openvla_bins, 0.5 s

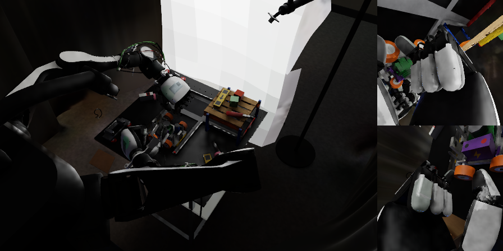R -135 48 1061, 27 9 96, 81 52 -27, 32, tips 36 99 70, 38 42 76, 23 74 6, 39 72 -7, 54 70 -19. L -66 -56 1178, -29 87 39, 82 44 -37, 13, tips 36 -93 72, 35 -53 74, 19 -74 13, 34 -73 -1, 49 -73 -14. Camera 899, 0 -64 -77

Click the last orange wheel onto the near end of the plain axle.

123 130 142 140 131 133 1 128 128 128 128 128 128 128 128 128 128 128 128 128 128 128 128 128 128 128 128 128 29 128 128 128 128 128 128 128 128 128 128 128 128 128 128 128
